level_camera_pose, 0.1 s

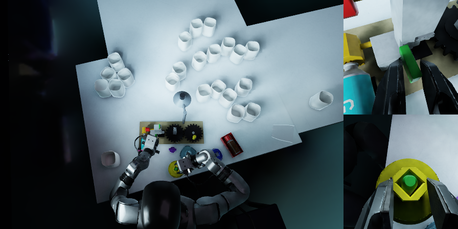R 23 1059 94, -72 64 -25, -34 -1 94, 34. L -89 1111 252, 29 57 77, 94 -2 -35, 18. Camera 1150, 0 94 33, 100 0 0
R506765273428564475466499594034 L478778313529557577594498465018

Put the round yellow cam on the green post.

R506765273428564475467498594000 L477778313528557577594500466014
